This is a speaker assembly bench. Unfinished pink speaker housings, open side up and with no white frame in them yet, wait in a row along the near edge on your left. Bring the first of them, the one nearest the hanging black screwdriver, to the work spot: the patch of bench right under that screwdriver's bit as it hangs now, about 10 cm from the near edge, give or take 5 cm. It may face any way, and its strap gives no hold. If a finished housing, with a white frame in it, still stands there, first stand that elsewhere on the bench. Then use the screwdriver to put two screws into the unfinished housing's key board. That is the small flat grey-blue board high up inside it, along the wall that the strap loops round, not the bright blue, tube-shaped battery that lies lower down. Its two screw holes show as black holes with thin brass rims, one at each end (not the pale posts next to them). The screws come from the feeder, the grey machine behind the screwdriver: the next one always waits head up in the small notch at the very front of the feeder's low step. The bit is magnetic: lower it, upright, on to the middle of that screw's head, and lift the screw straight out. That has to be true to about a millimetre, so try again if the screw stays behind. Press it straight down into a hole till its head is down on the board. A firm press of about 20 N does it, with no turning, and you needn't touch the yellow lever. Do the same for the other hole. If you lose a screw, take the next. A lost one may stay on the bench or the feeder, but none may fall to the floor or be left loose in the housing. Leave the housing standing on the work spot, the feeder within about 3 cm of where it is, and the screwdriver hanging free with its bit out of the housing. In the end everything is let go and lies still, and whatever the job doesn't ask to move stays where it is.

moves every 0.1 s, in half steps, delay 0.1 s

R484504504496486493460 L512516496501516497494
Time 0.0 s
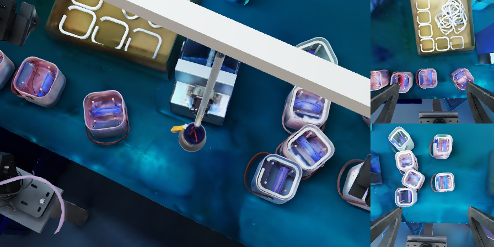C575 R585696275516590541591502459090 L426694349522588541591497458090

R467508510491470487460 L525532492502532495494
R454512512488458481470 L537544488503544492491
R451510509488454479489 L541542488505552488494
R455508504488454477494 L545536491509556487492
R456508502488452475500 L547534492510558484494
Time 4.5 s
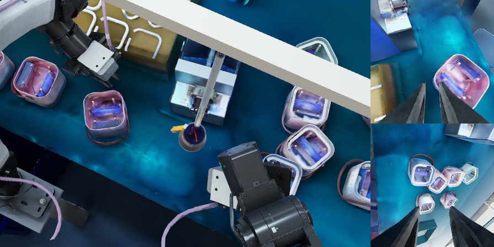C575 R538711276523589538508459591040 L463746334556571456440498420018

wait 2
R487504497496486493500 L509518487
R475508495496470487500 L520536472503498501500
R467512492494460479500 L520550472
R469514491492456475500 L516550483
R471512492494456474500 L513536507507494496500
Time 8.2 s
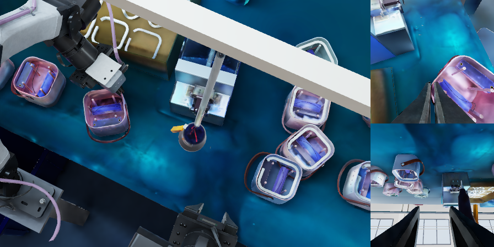C575 R513720265525577559407501537040 L466751330556571458440499420004

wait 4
L511498490500484500496
L521494480500468500496
L522492473500454500496
L523488479501446497496
L522490496504442496496
L520496504504440496496
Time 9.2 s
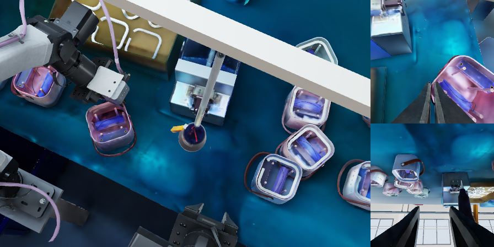C575 R513720265525577559407501537040 L468750323562572470460497408004

L519498506504438496496
L518498509506438495496
L516496514506436495496
L515492517508436494496
L514490520510436493496
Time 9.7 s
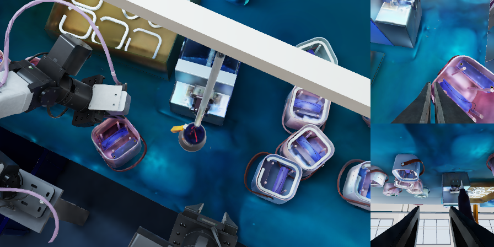C575 R513720265525577559407501537040 L468752317566574492493495400004

L512488521509434491496
L512488523509434491496
L510488524511432490496
L510486524513430489496
L508484525513430489496
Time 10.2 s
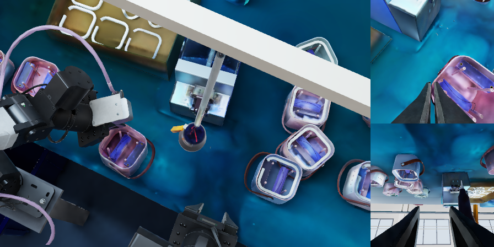C575 R513720265525577559407501537040 L467753312563577513525497403004

L507480528513428489496
L506478530513426487496
L503480528513424487496
L499482525513424487496
L496482524513424487496
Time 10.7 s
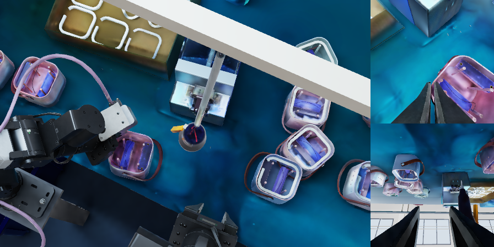C575 R513720265525577559407501537040 L468753309553577535555500416004

L501480524513422487496
L502478521514424488496
L501478520514424488497
L497480517514424488497
L497482513514424488497
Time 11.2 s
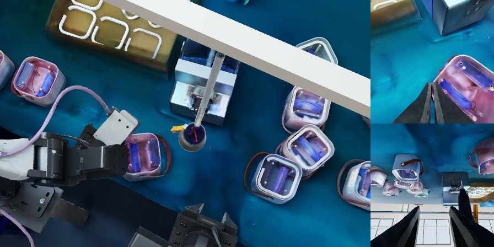C575 R513720265525577559407501537040 L469753306535577553581503442003

L502484508516426487497
L504486504517428489497
L518488500517430489497
L530490494517434489497
L540490491517448489497
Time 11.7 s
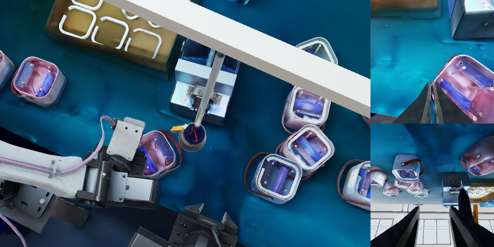C575 R513720265525577559407501537040 L474753302512576564598503478003

L538492495516462492497
L516490505515476495497
L501488515516486496497
L493488517515494499497
L496490518515498499497
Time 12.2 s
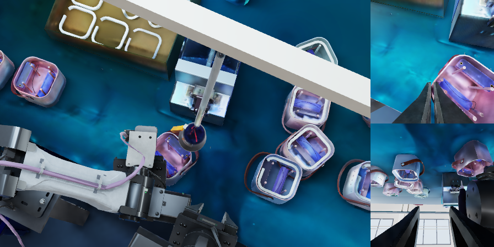C575 R513720265525577559407501537040 L479754299503575566600501495003

L501490515515500499497
L504490516515500499497
L503490514513502500497
L504492513511502499497
L504494509508502498497
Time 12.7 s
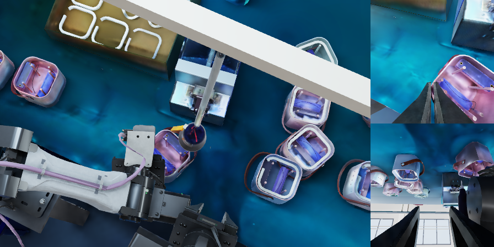C575 R513720265525577559407501537040 L479753300502573569600501495003

L503496505
hold
hold
hold
hold
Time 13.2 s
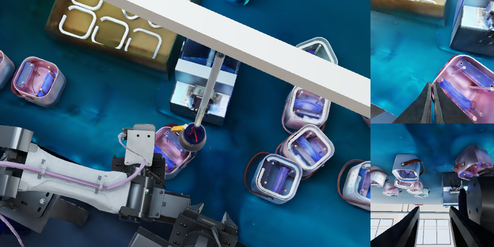C575 R513720265525577559407501537040 L479752301503571571600501495003

hold
hold
hold
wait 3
R521492489 L503504496499498503497
R538486481 L508504494
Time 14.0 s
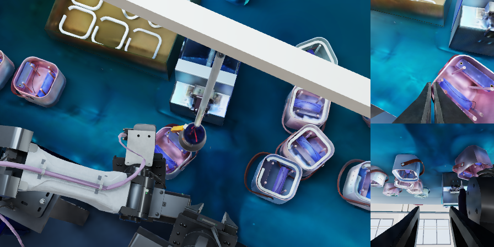C575 R513721264525577559407501537040 L479752301503571571600500495003

R548480476 L513504494499496503497
R543480479 L514498493
R540486482 L516494492499494498497
R537492484 L515494490497492499497
R535492485 L515496490497492499497
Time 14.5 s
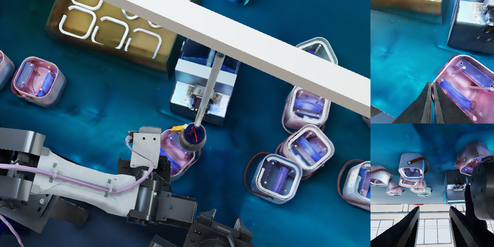C575 R520718261523577559407499538040 L482754300502570571600502496003

R529490486 L512496492497492499497
R521494489 L507500492498494501497
R516496492 L507502492
R513498496 L511506490
R512498496 L509504491
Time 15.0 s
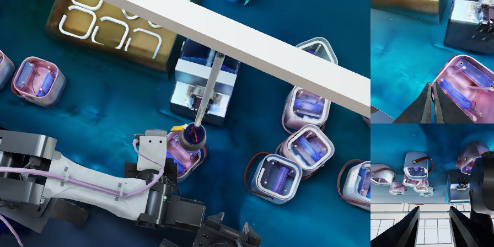C575 R522717260524577559407500538040 L484754299500570572600503497003

R510498497 L507508492
R509498496 L507512492496496497497
R507498496 L505512493494496496497
R505498497 L508514494494496496497
L507512492494496496515
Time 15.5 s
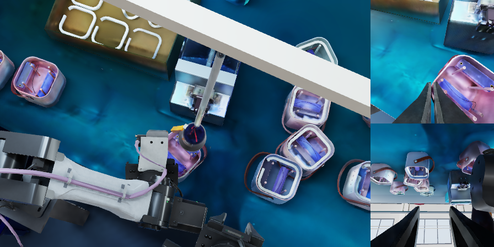C575 R523717260524577559407501538040 L484754299499569572600503498003

L507512492494496496515
L507512492494498496512
L504508494495498498500
L502506495495498498500
L499506494
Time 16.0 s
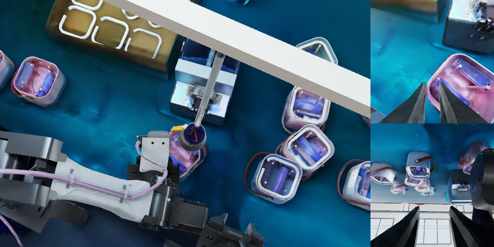C575 R524717260525577559407501537040 L485755299500570572600501498017

L498504496
hold
hold
hold
L499482498
L500464500
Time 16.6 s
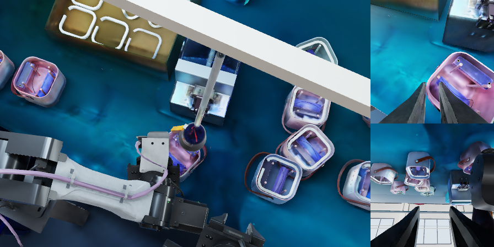C575 R524717260525577559407501537040 L486755298500571571600501499017

L495450498
L487438500
L462436487503508501500
L442438473502516499500
L441454476503516501500
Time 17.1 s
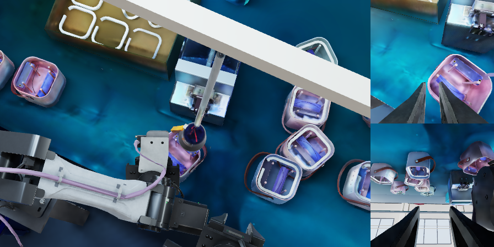C575 R524717260525577559407501537040 L484748295503572569600500496017

L446468491504524503500
L461478506505534502500
L470482517504544500500
L492480520506552495500
L514480524507556492500
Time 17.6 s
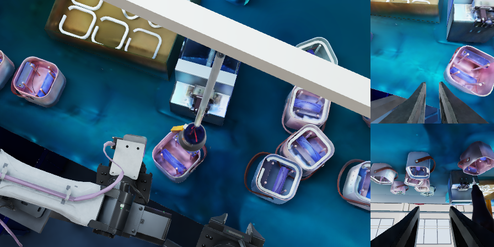C575 R524717260525577559407501537040 L474744294516573566597501476017

L523484529509556491500
L529484535509556491500
L530484534508558489500
L534484528506560490500
L537484524505562488500
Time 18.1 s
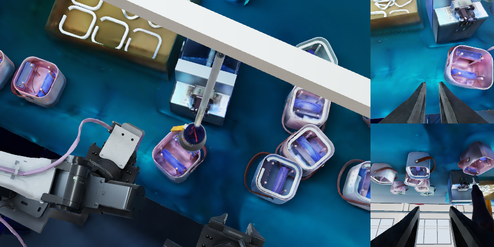C575 R524717260525577559407501537040 L474744300538572558584499446017

R478510518506508499500 L539482521505560488500
R454520534510514497500 L538482519507560487500
R452518538513516498500 L536482509507550487500
R439518548518518500506 L535480507506550486500
R435512553523520506506 L534480510506550486500
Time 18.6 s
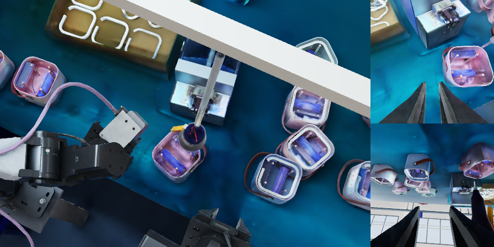C575 R518722263533576556410507544042 L476745305553572544565498424017

R441502547523518506500 L529478513505542484500
R437508549524518504500 L530476510505546484500
R436510552525520501500 L531476509507550483500
R444508546523516502500 L527476509507542483500
R441510547523518502506 L529476508506546481500
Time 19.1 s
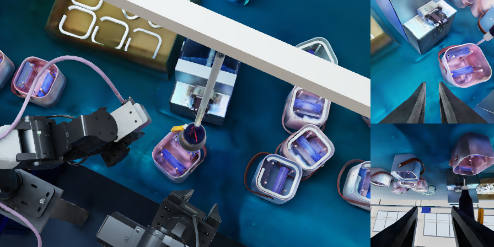C575 R506726272541571558416503555045 L478745309562572531548496412017

R440512550523518502506 L529474508506550481500
R446508545522516500500 L525476510506544481500
R449514546521518496500 L529474508509548482500
R448514548522520496500 L531468509510552479500
R454510543520516495500 L531464513510544479500
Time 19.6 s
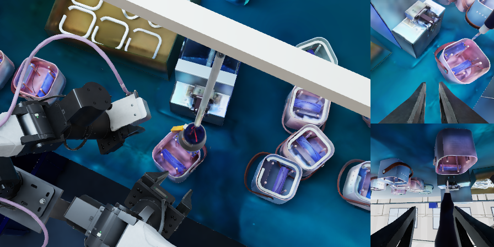C575 R494731281546566559423497564051 L478747312568572513527492404017

R488512553516512492505 L535458516512548474500
R522506558512510492505 L535456516512552474500
R525500555510508493500 L530460514511544477500
R512500538510502493500 L529460513512548479500
R496500520507496492500 L524464513512554479500
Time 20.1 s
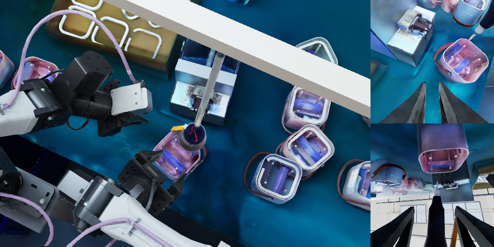C575 R496733290553562557430494571055 L481745315573568496504490401017

R491500509505494493500 L521470521510558479500
R492498506505494493500 L517474521508560480500
R492500506504494494500 L514474511508564480500
R492500506504494494500 L511474508507564479500
R493500504504496494500 L506476499506548481500
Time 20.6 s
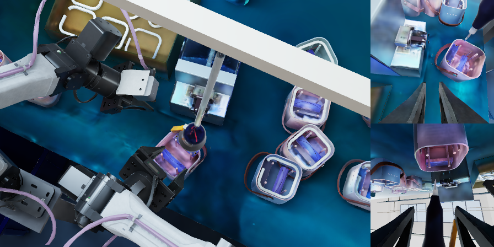C575 R495733290553561559429494570055 L485744322572565474473492404017

R495500503 L502480495503544483500
R498498501 L499482494501542484500
R501496502 L503482505501540484500
R503496501 L501482506502538486500
L498482501500538487500
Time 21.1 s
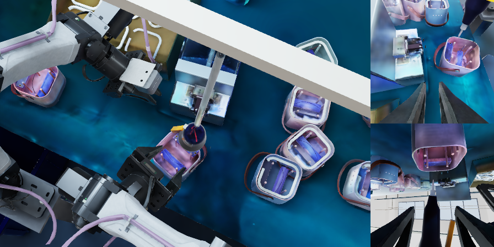C575 R494733291553559561427495569055 L486743325566563459451495413017

L498482501500538487500
L495484498498530487500
L492484493496518488500
L489484487495510489500
L496484491496504491500
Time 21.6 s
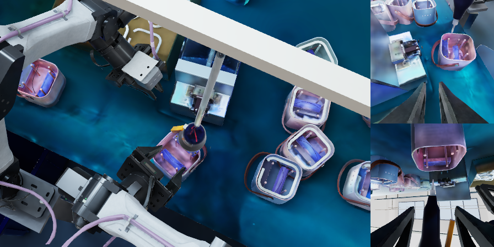C575 R494733291553559561427495569055 L486743326559562449437497423017

L498484496496502491500
L502484499496500491500
L502486499496500493500
L503490501497500495500
L503494501
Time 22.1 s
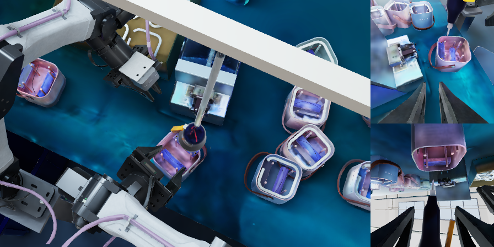C575 R494733291553559561427495569055 L486742325561559447436497423017

L501496502
hold
hold
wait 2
R514500515510500502500
R528500529518502500500
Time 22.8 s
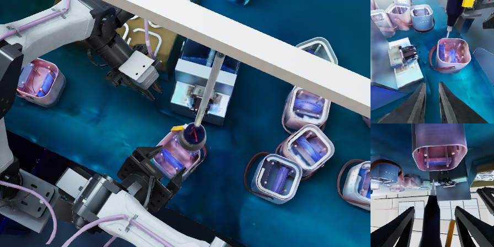C575 R494733291553559561427495569055 L486741325561558447436498423017

R527500527518500500500
R529500532513500500500
R523500533509498500500
R523500533507498501500
R517502525
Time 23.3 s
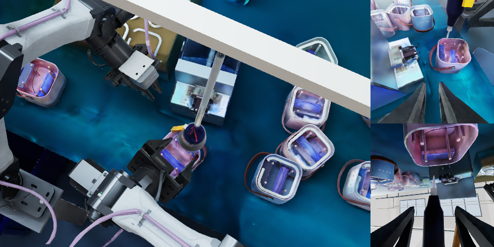C575 R500734296554556563429490569055 L486741325561558447436498423017

R514502520504496500492
R513502518504496500492
R515500517504498498495
R514496515504498500490
R510492511504498500490
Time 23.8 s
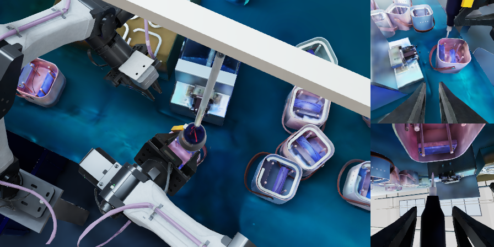C575 R502734299553556564428490569043 L486741325561558447436498423017

R507488505504498500495
R506484504
R505488502
R505490502
R506492504
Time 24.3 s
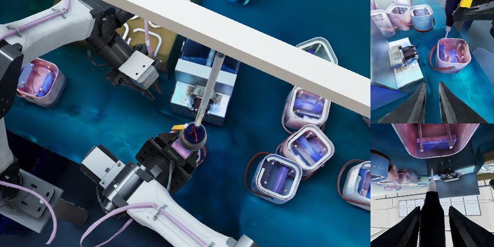C575 R503732299553556564428489568039 L486741325561558447436498423017

R506494504
R505494502
R505494502
R504498503
hold
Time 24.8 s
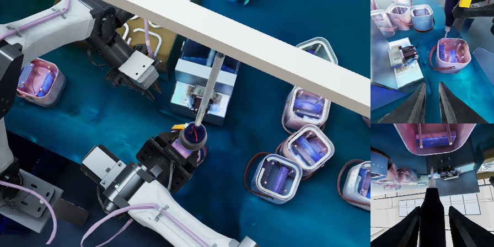C575 R503731300553555565427489568039 L486741325561558447436498423017

R503504501
R500504500
hold
hold
R498502501498500501462
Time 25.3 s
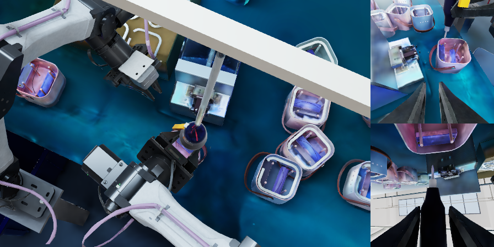C575 R503731300553554565428489568039 L486741325561558447436498423017

R499502498498500501462
R499502498498500501469
R499502498498500501469
R499502498498500501469
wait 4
R499500512497500499490
R500496540489500496490
R505492578481500494490
R511490611476498492490
